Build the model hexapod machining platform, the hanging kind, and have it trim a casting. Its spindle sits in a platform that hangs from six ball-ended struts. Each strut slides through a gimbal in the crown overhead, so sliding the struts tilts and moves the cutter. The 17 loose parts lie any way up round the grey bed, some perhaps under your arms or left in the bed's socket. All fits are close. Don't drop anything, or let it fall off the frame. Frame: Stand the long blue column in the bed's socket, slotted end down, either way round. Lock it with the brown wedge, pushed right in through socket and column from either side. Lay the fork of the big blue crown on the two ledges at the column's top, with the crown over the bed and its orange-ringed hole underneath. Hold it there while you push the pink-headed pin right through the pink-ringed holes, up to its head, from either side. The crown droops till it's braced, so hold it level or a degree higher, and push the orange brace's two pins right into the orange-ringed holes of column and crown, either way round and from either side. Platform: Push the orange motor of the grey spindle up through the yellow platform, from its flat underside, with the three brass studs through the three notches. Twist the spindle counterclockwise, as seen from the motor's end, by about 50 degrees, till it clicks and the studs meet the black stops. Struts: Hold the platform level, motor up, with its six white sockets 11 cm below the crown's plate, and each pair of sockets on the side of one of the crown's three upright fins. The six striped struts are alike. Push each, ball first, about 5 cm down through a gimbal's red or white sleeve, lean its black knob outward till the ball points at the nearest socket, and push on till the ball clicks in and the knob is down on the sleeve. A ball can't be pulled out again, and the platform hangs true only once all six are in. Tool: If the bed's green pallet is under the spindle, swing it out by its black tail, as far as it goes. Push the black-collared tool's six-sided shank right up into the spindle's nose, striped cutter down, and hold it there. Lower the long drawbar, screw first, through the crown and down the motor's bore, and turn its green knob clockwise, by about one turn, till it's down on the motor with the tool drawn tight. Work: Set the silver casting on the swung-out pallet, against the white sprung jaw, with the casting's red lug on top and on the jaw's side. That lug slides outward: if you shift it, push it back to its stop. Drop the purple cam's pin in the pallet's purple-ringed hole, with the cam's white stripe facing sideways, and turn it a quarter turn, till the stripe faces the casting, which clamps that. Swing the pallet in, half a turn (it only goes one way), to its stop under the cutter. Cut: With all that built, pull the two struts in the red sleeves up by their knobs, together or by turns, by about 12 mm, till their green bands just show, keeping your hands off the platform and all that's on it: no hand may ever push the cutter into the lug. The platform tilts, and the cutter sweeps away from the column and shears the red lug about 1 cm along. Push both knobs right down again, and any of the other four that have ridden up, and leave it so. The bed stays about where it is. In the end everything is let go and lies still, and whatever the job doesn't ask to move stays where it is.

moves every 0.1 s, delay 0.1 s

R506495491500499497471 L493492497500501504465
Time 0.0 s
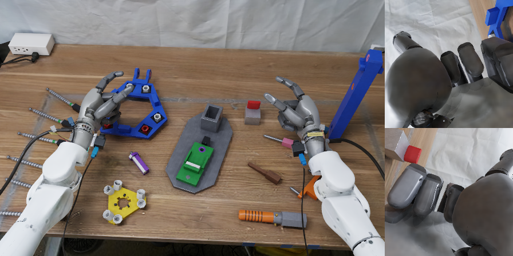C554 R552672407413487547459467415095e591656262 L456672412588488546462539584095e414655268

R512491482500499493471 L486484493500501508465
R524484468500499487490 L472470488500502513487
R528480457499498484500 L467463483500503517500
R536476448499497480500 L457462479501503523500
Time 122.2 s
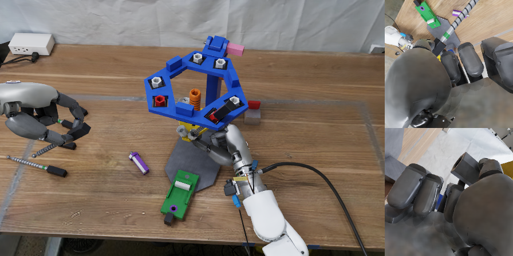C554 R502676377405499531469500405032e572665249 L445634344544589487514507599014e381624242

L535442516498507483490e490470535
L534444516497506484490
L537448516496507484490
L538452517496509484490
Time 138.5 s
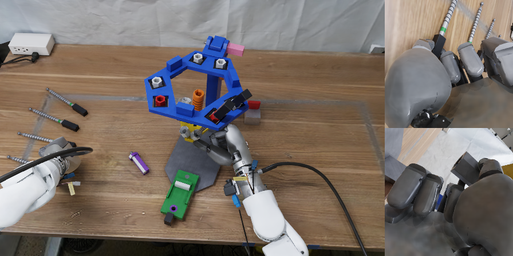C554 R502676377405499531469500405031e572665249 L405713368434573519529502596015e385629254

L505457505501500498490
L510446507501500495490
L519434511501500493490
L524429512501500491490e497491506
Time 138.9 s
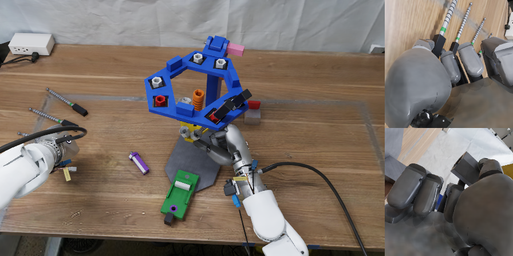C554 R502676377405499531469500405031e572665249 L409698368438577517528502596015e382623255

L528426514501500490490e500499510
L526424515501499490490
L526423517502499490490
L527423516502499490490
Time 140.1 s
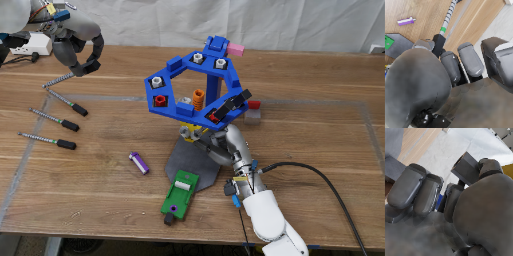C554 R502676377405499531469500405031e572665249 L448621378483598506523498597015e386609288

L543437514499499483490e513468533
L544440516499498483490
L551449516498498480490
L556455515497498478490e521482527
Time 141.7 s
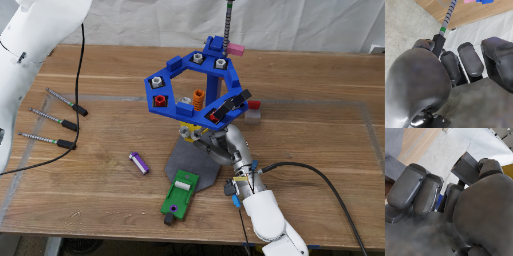C554 R502676377405499531469500405031e572665249 L516590394569572492512500599015e416612315

hold
hold
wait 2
L498502500501501500490
L497503499501502500490
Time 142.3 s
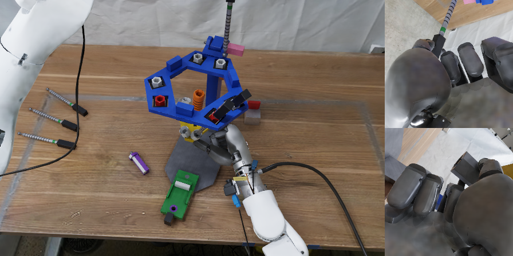C554 R502676377405499531469500405031e572665249 L516590394569572492512500599015e416613315

L497504500500502500490
L497504500499502500490
L497504500499502500490
L497504501500502500490
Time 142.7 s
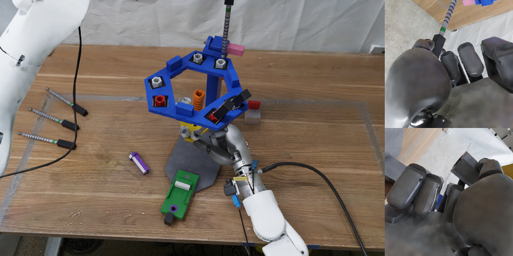C554 R502676377405499531469500405031e572665249 L516591394568572490516499599015e415614314

L497503501
L497503500
L498502500
hold
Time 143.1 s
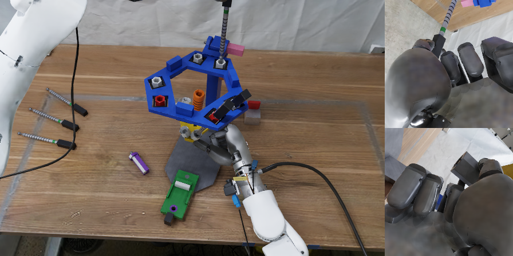C554 R502676377405499531469500405031e572665249 L515593394568573489516499599015e415614314

L500503499
L500505499
L500507500
L499507500
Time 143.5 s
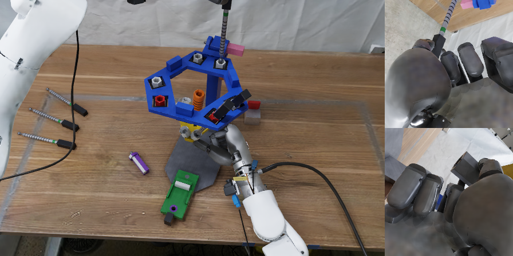C554 R502676377405499531469500405031e572665249 L515594394568572489517499599015e414615313

L499507500
L499507500
L500506500
L500505500
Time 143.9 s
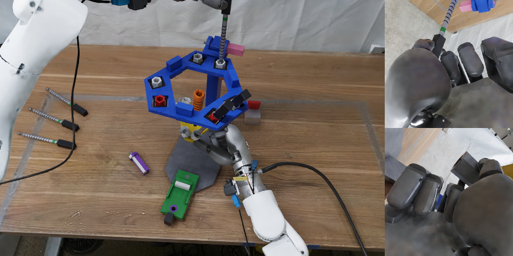C554 R502676377405499531469500405031e572665249 L515597394568572489517499599015e414617312

L500504500
L499503500
L499502500
hold
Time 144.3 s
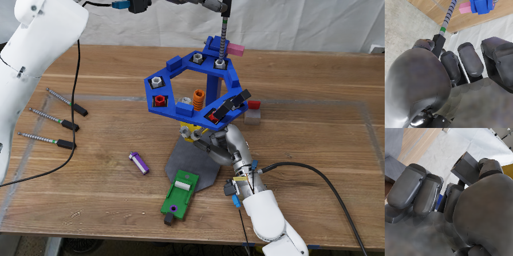C554 R502676377405499531469500405031e572665249 L515598394568572489517499599015e414618312

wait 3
L500508500
R501500499499501499490 L500515500
R501499499499501498490 L500521501499501501490
R502498499499502498490 L500520502498501501490
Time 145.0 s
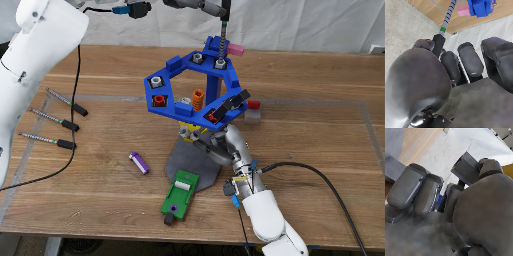C554 R501676377405501531469499405031e572665248 L515602394568573489517499599015e414619311

R503498500499502498490 L501519506494500501490
R503497500499502498490 L502519509491500502490
R503497500 L503517510489500502490
R503497500500502498490 L504515509488500502490
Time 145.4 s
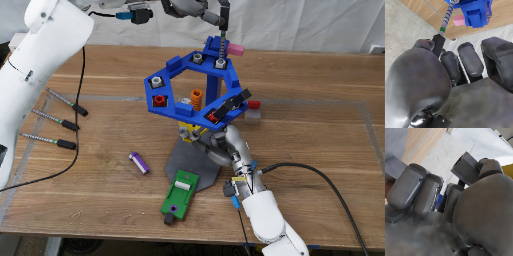C554 R501676376406503533467499406031e573665246 L515608397567573483517507598015e415619312

R503497500500503498490 L503516508488500503490
R503497500499503498490 L504515508488500503490
R503497499 L503515507488500502490
R503496499500502499490 L503516505488500502490
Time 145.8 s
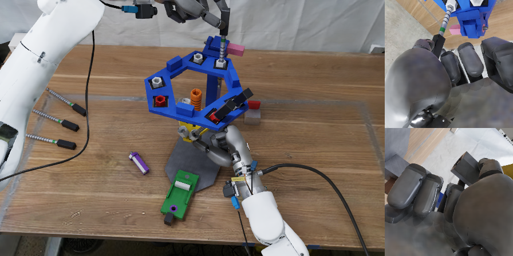C554 R502676376407506535465498406031e573665244 L515613400564571472516523596015e420614316

R503497500 L502517503488501503490
R502497501 L502516502489501503490
R502497501 L502512500493500502490
R502497501 L501510498496500501490
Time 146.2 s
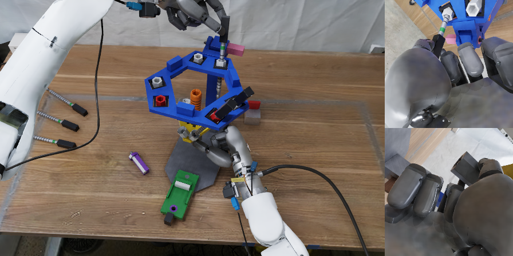C554 R502675376407507536464498407031e573665243 L516620402562569462515538591015e424610319

R502498501 L501506497
L501504498
L501503498
L501503498
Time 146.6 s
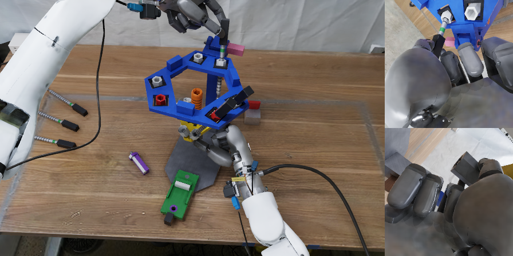C554 R502675376407507537463498407031e573665243 L516621402562568461515539591015e424610319

L501503498
L502503498
L501503498
L501501499
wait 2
